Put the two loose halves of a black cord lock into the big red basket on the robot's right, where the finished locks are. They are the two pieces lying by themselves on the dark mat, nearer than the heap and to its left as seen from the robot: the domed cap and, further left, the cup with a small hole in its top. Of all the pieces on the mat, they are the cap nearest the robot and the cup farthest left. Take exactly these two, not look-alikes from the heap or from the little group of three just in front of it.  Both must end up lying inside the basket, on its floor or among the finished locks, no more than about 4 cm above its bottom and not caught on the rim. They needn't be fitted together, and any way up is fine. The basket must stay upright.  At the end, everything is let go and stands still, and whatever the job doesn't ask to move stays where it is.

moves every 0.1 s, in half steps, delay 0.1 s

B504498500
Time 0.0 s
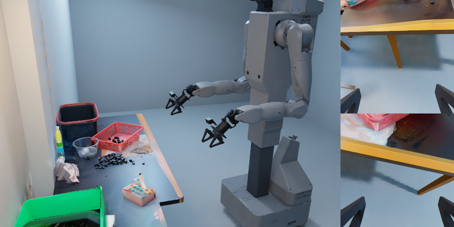C520 R494687774425563479462485591089e637655822 L547688643429562467466512593089e686655704 E500549

B509496500
R498496499 B513494500
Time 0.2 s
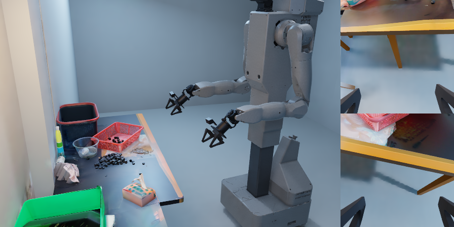C520 R494687774425563479462485591089e637655822 L547688643429562466466512593089e685655704 E500549

B516492500
B518491500
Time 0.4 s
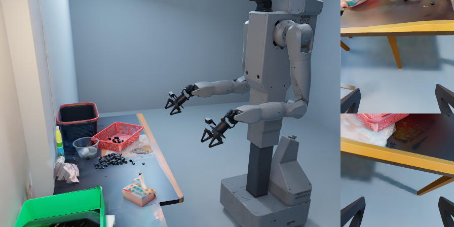C520 R493687774425563479462485591089e635655822 L545688643429562466466512593089e684655704 E500549

B518491500
B518491500
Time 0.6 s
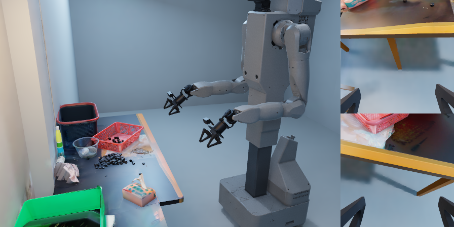C520 R490687775425563479462485591089e633655823 L543688643429562466466512593089e682655704 E500549

B518491500
B518491500
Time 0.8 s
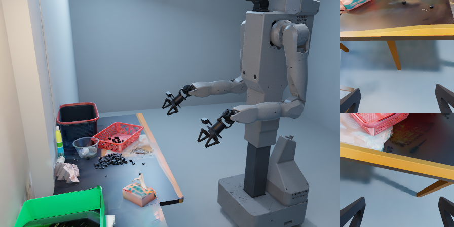C520 R488687775425563479462485591089e631655823 L540688643429562466466512593089e679655704 E500549

B518491500
B518491500
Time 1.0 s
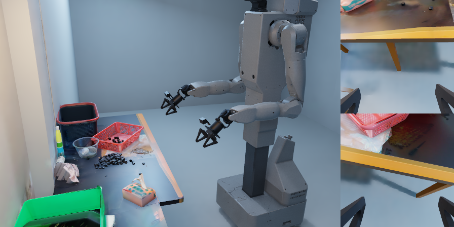C520 R485687775425563479462485591089e628655823 L538688644429562466466512593089e677655704 E500549

B518491500
B518491500
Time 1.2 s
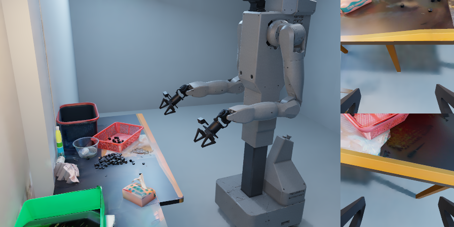C520 R483687775425563479462485591089e626655823 L535688644429562466466512593089e674655705 E500549

B518491500
B518491500
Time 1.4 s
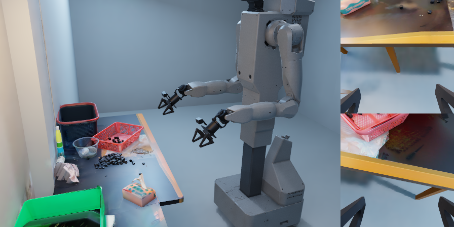C520 R480687775425563479462485591089e623655823 L533688644429562466466512593089e672655705 E500549

B518491500
B518491500
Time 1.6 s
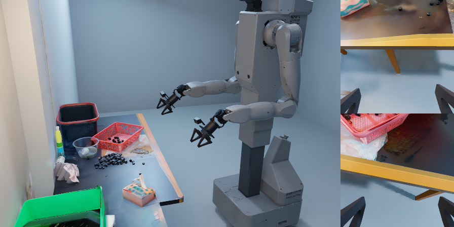C520 R478687775425563479462485591089e621655823 L530688644429562466466512593089e669655705 E500549

B518491500
B518491500
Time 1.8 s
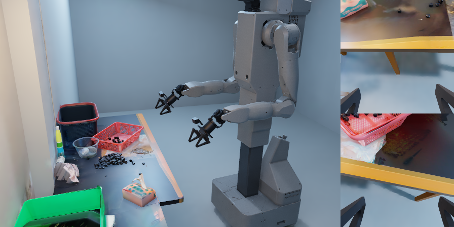C520 R475687775425563479462485591089e618655823 L528688644429562466466512593089e667655705 E500549

B518491500
B518492500
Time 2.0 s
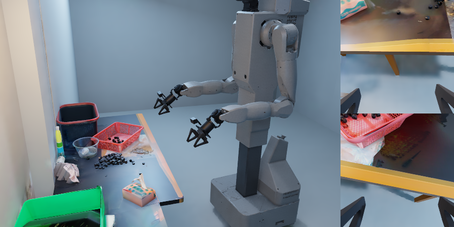C520 R473687776425563479462485591089e616655824 L525688644429562466466512593089e664655705 E500549

B518492500
B518491500
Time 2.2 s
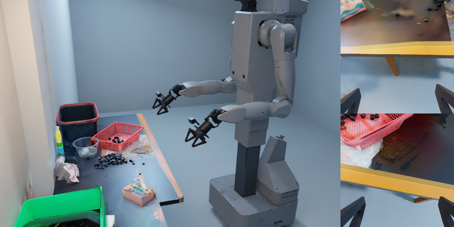C520 R470687776425563479462485591089e613655824 L523688644429562466466512593089e662655705 E500549

B518491500
B518491500
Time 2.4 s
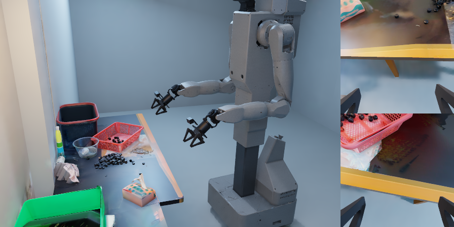C520 R468687776425563479462485591089e611655824 L520688644429562466466512593089e659655705 E500549

B519491500
B519491500
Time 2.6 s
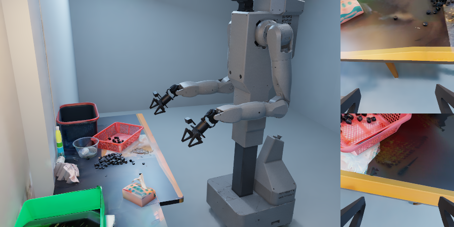C520 R465687776425563479462485591089e608655824 L518688645429562466466512593089e657655705 E500549

B518491500
B518491500
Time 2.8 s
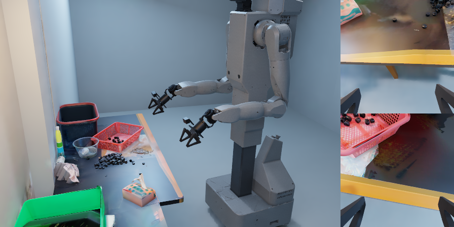C520 R463687776425563479462485591089e606655824 L515688645429562466466512593089e654655706 E500549

B518491500
B518491500
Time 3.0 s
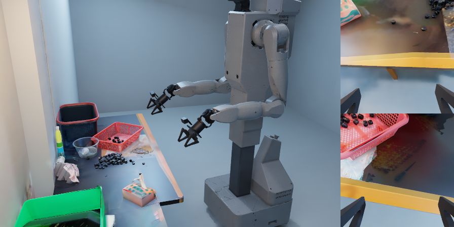C520 R460687776425563479462485591089e603655824 L513688645429562466466512593089e651655706 E500549

B518491500
B518491500
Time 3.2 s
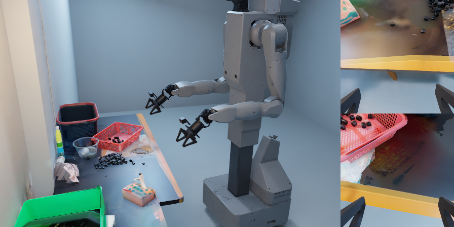C520 R458687776425563479462485591089e601655824 L510688645429562466466512593089e649655706 E500549

B518491500
B518491500
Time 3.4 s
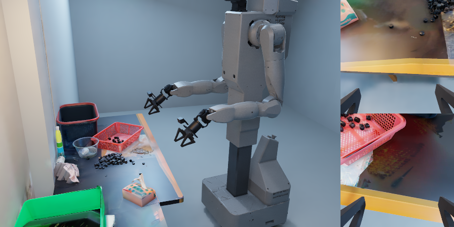C520 R455687776425563479462485591089e598655824 L508688645429562466466512593089e647655706 E500549

B518491500
B518491500
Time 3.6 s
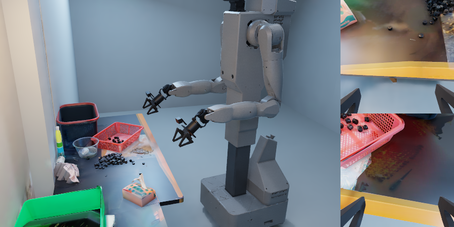C520 R453687777425563479462485591089e596655825 L505688645429562466466512593089e644655706 E500549

B518491500
B518492500
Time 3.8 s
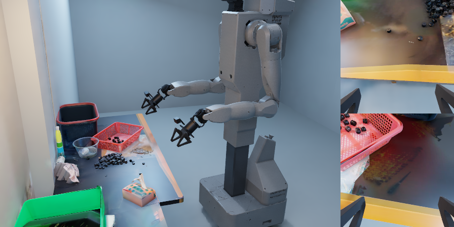C520 R450687777425563479462485591089e593655825 L503688645429562466466512593089e642655706 E500549

B518492500
B518492500
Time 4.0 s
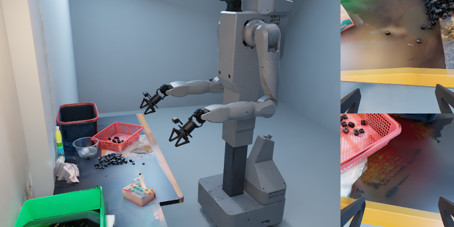C520 R448687777425563479462485591089e591655825 L500688646429562466466512593089e639655706 E500549

B518491500
B518491500
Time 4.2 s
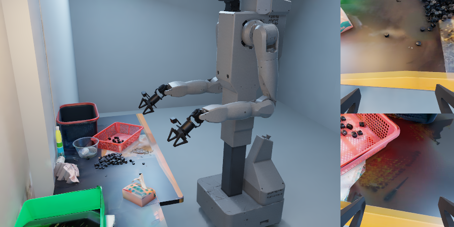C520 R445687777425563479462485591089e588655825 L498688646429562466466512593089e637655706 E500549

B518491500
B518491500
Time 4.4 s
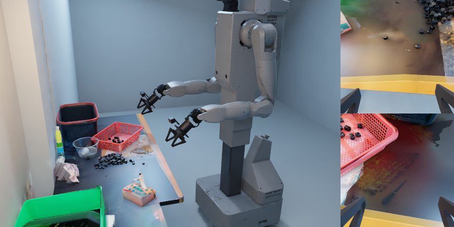C520 R443687777425563479462485591089e586655825 L495688646429562466466512593089e634655707 E500549

B518491500
B518491500
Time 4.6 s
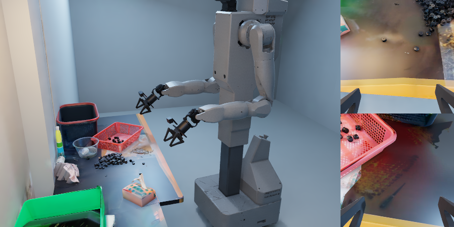C520 R440687777425563479462485591089e583655825 L493688646429562466466512593089e632655707 E500549

B518491500
B518491500
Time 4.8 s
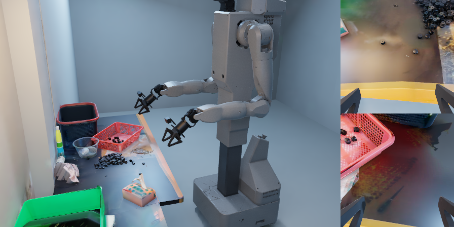C520 R438687777425563479462485591089e581655825 L490688646429562466466512593089e629655707 E500549

B518491500
B518491500
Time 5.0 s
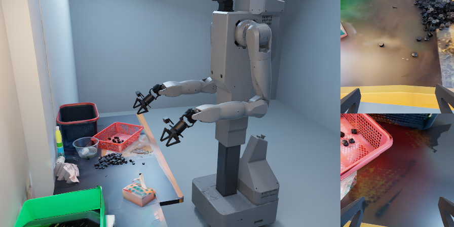C520 R435687777425563479462485591089e578655825 L488688646429562466466512593089e627655707 E500549

B519491500
B519491500
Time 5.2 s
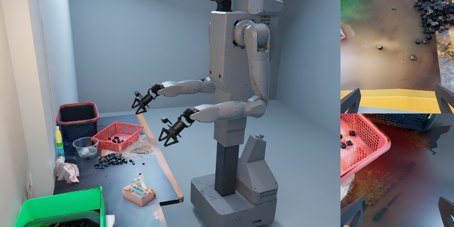C520 R433687778425563479462485591089e576655826 L485688646429562466466512593089e624655707 E500549

B519491500
B518491500
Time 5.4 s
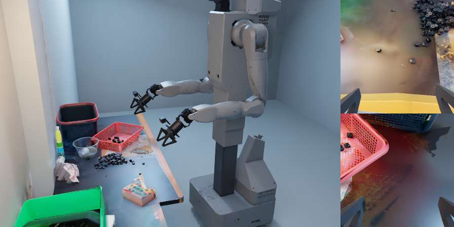C520 R430687778425563479462485591089e573655826 L483688646429562466466512593089e622655707 E500549

B518491500
B518491500
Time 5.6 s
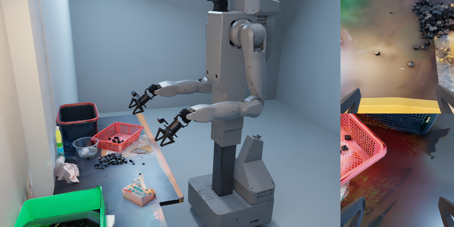C520 R428687778425563479462485591089e570655826 L480688647429562466466512593089e619655707 E500549

B518491500
B518491500
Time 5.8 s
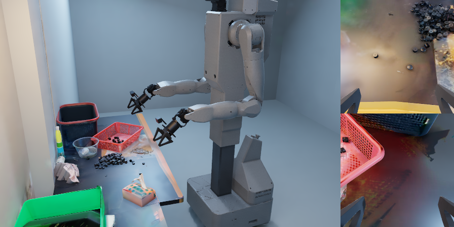C520 R425687778425563479462485591089e568655826 L478688647429562466466512593089e616655708 E500549

B518491500
B518491500
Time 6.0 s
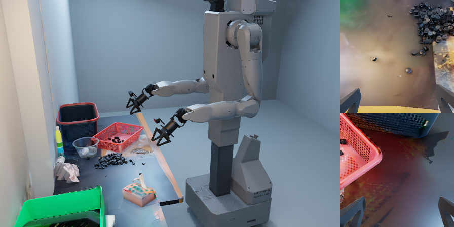C520 R423687778425563479462485591089e566655826 L475688647429562466466512593089e614655708 E500549

B518491500
B518491500
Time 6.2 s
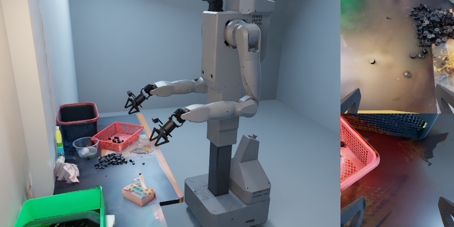C520 R420687778425563479462485591089e563655826 L473688647429562466466512593089e611655708 E500549

B518492500
B514494500
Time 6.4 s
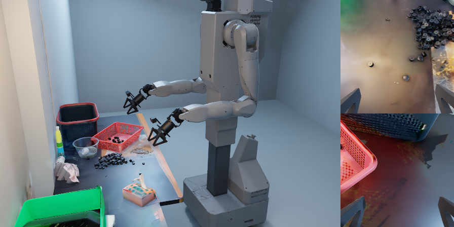C520 R418687778425563479462485591089e561655826 L470688647429562466466512593089e609655708 E500549

B509496500
B505497500
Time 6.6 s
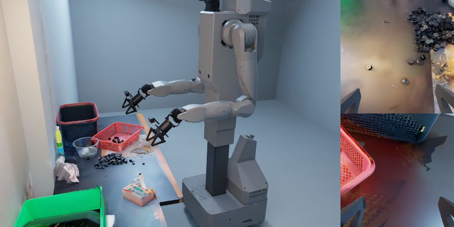C520 R415687778425563479462485591089e559655826 L468688647429562466466512593089e607655708 E500549

hold
hold
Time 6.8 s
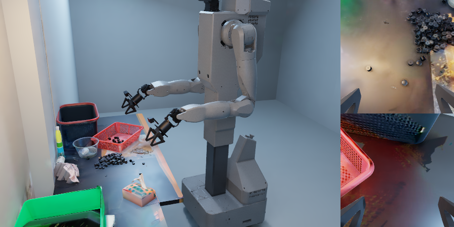C520 R415687778425563479462485591089e558655826 L467688647429562466466512593089e606655708 E500549

hold
hold
L499506493501500498460
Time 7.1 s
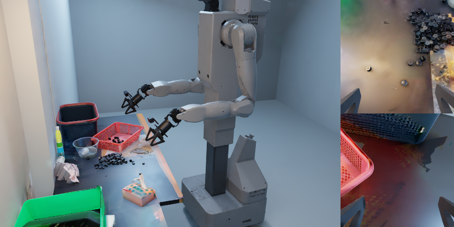C520 R415687779425563479462485591089e558655826 L467688647429562466466512593089e606655708 E500549

L497510486503500497460
L493520475505498493463
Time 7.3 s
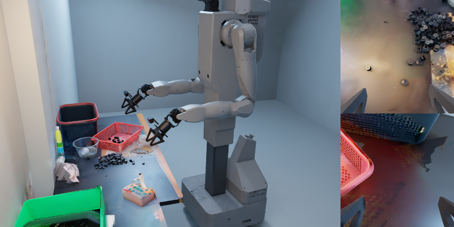C520 R415687779425563479462485591089e558655826 L467689647429563467466511593064e606655708 E500549

L490522466505498493483
L485530451509498488500
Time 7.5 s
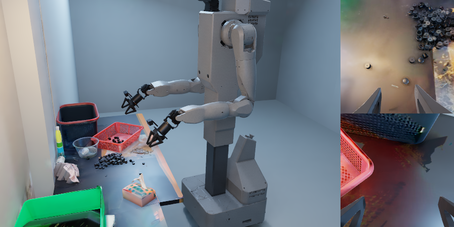C520 R415687779425563479462485591089e558655827 L467692645431565468466510593038e604655706 E500549

L484536444516498483500
L481538434516496481500
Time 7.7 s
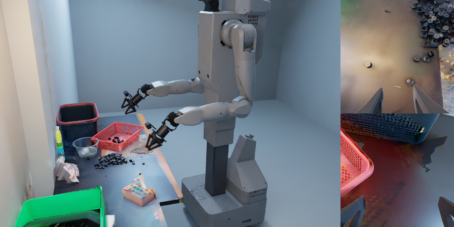C520 R415687779425563479462485591089e558655827 L466696641435570470466508594036e600655703 E500549

L477532433514494480500
L478530442514496482500
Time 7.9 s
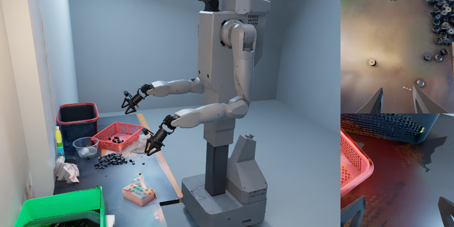C520 R415687779425563479462485591089e558655827 L465701635441576474465505593036e594654698 E500549

L481526451512498487500
L487520458508498490500
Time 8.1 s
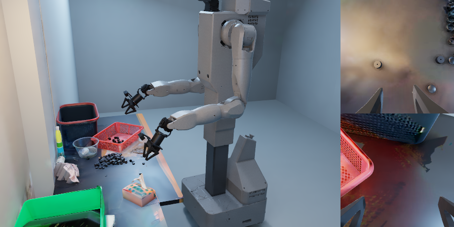C520 R415687779425563479462485591089e558655826 L463704630446581477464503593036e588652694 E500549

L492518467505498493500
L491516475503500497500
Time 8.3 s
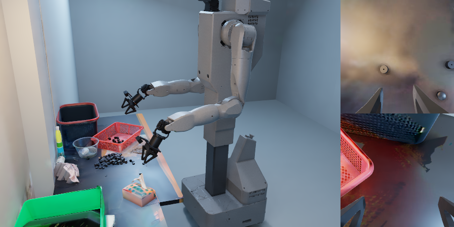C520 R415687779425563479462485591089e558655826 L462706626449583478463502593036e584651690 E500549

L493512480503500497500
L495510481
